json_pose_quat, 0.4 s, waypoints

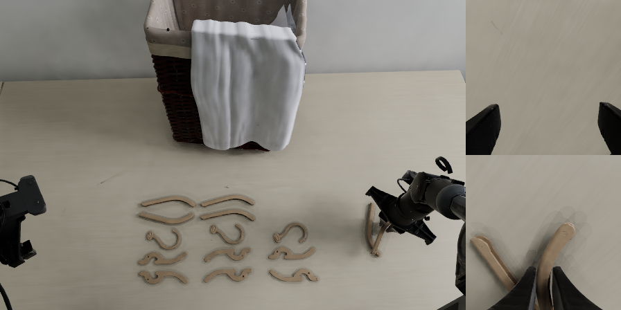R 262 -373 28, -1 0 -100, -72 -69 1, 13. L 205 427 124, 2 2 -100, -84 -54 -2, 80. Camera -2 3 855, 48 -1 -88, 0 -100 1
{"right": {"position": [0.262, -0.373, 0.028], "rotation": [0.003, 0.919, -0.394, -0.003], "gripper": 0.013}, "left": {"position": [0.205, 0.427, 0.124], "rotation": [0.011, -0.877, 0.480, -0.004], "gripper": 0.080}}

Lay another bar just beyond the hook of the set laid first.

{"right": {"position": [0.266, -0.373, 0.059], "rotation": [0.001, 0.920, -0.392, -0.001], "gripper": 0.000}}
